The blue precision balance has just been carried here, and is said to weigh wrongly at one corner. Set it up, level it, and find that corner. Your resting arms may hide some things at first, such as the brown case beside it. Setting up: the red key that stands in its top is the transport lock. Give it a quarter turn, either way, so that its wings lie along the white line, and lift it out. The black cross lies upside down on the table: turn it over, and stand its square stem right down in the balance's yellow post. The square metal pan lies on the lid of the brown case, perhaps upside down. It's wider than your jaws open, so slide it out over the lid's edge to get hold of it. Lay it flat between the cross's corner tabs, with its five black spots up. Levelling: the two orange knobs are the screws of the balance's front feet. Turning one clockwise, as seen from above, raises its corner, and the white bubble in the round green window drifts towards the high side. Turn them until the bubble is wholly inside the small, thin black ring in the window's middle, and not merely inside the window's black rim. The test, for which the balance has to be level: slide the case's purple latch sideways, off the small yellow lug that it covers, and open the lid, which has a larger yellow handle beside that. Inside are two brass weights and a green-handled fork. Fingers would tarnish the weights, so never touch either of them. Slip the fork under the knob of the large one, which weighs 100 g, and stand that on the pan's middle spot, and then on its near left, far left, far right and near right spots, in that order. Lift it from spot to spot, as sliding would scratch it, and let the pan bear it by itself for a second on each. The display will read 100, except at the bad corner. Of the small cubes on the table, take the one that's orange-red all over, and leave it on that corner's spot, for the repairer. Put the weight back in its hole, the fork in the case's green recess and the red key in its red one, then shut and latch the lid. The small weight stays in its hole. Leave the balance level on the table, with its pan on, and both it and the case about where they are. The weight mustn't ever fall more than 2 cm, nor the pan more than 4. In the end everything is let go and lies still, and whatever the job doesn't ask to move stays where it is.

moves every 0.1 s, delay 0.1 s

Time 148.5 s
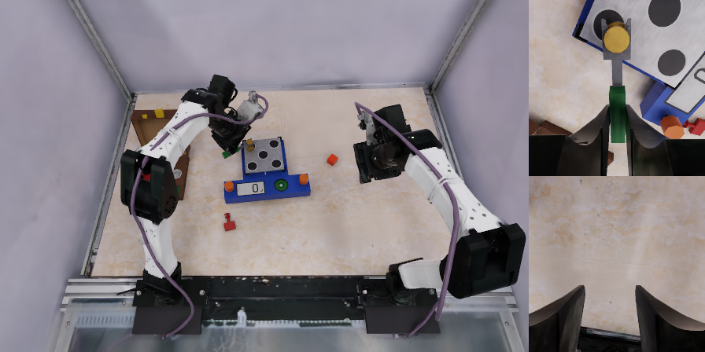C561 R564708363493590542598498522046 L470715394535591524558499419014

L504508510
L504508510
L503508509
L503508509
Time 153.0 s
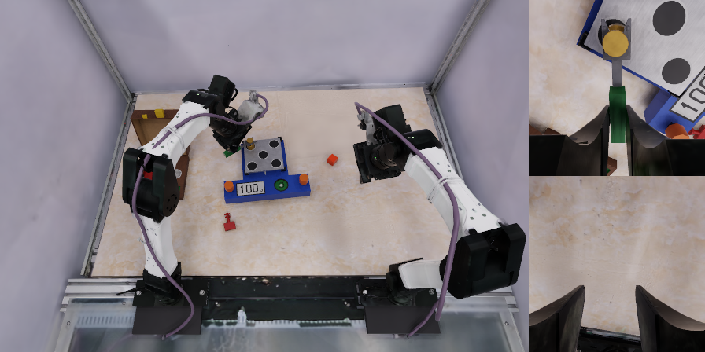C561 R564708363493590542598498522046 L470716396537590525557499418014

L504479500
L507483500
L522491502
L535498504
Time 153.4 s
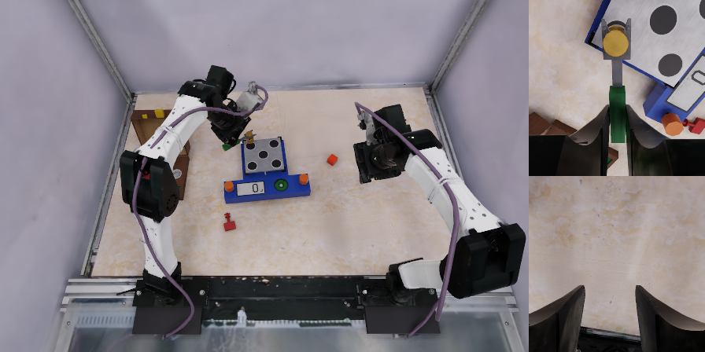C561 R564708363493590542598498522046 L471708397537589527557501418014

L538505504
L542514504496499501490
L536519504495497502490
L531517506496496503490
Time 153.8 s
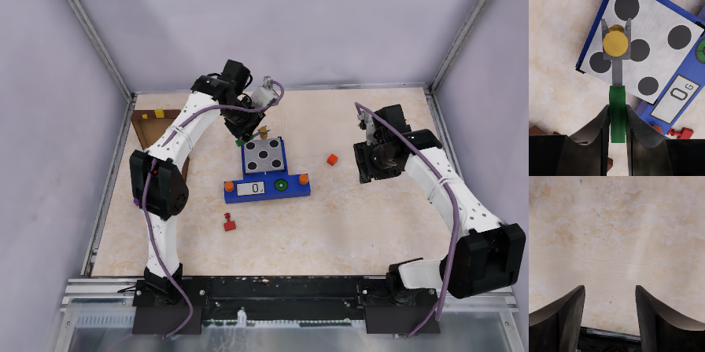C561 R564708363493590542598498522046 L482704397539588527555501416014

L522517507498496503490
L515519504498497502490
L508523503498497502490
L504527505498498502490
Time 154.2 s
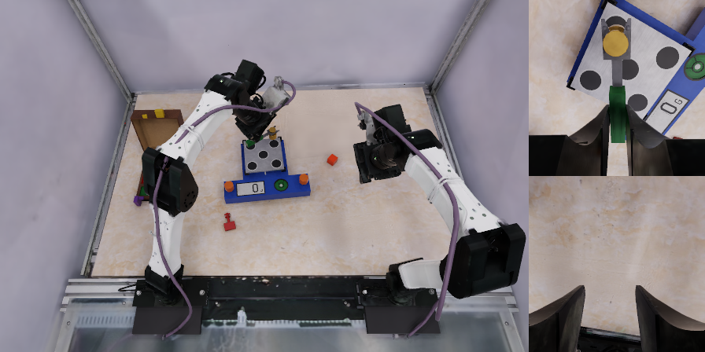C561 R564708363493590542598498522046 L488705397539588526556500417014

L504527506498498502490
L504526507
L505524508
L505525508
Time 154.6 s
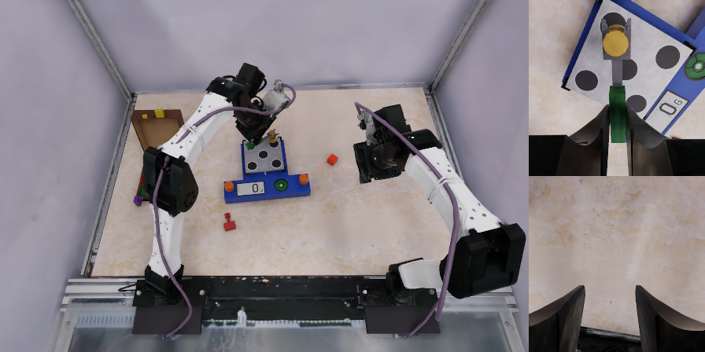C561 R564708363493590542598498522046 L488708397538589525557499418014

L505525507
L505522508
L505520508
L505519508
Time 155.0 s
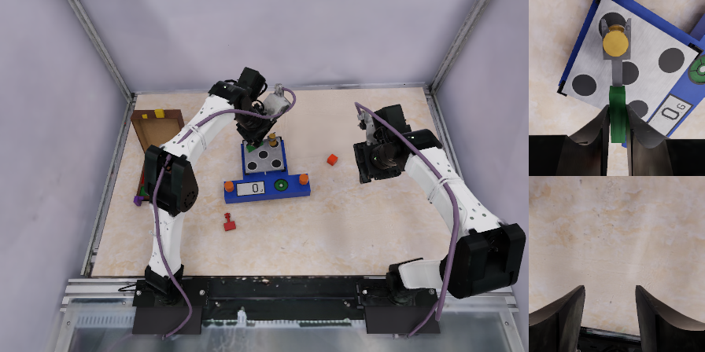C561 R564708363493590542598498522046 L488712397537590524557499418014

L505518508
L505516508
L504515507
L504513506
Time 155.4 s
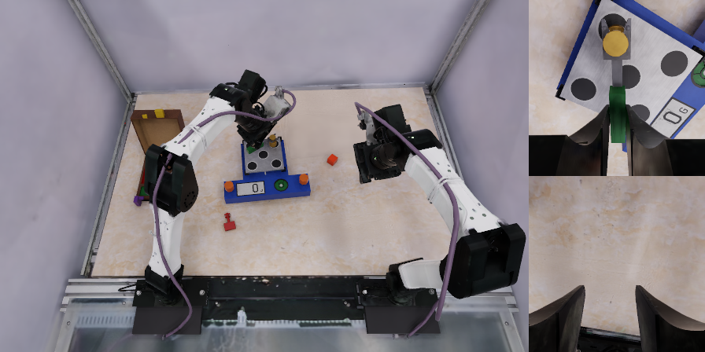C561 R564708363493590542598498522046 L488714397537590524557499418014

L504512506
L504512506
L503511505
L503509504
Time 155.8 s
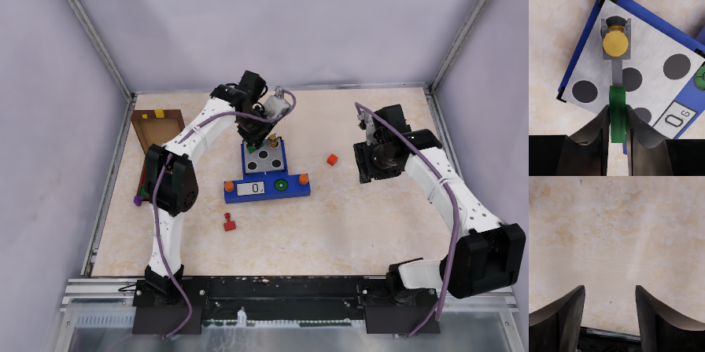C561 R564708363493590542598498522046 L489715398537589525557499418014

L503509502
L502509500
L501506498
L499503498
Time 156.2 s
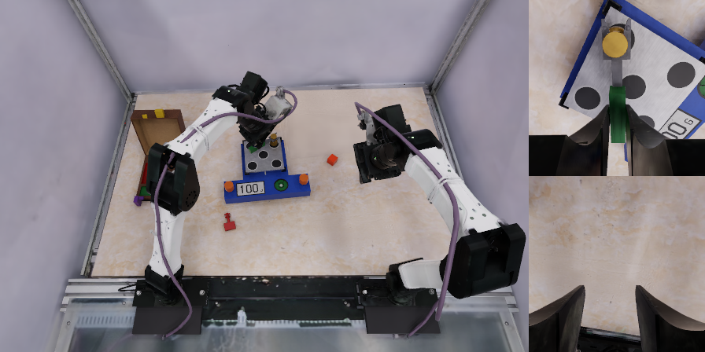C561 R564708363493590542598498522046 L490717399537589527558500418014

L498502497
L498502497
L498502497
L498502497
L498501497
L499501497
L498501497
L499501497
L499501497
L499501498
hold
